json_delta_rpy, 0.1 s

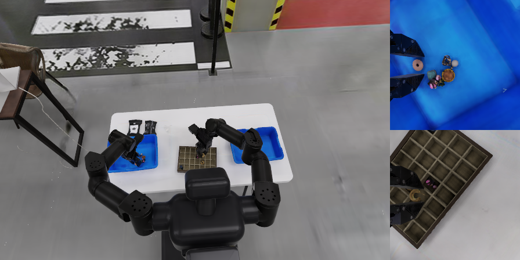R 448 -43 56, 0 1 -100, 54 -84 -1, 24. L 430 388 16, 0 0 -100, -49 -87 0, 32. Camera -160 44 1437, 50 -3 -87, -7 -100 0

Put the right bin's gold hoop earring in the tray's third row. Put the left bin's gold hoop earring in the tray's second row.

{"right": {"position": {"x": -0.6, "y": 0.7, "z": -2.3}, "grip": 0.13}, "left": {"grip": 0.31}}
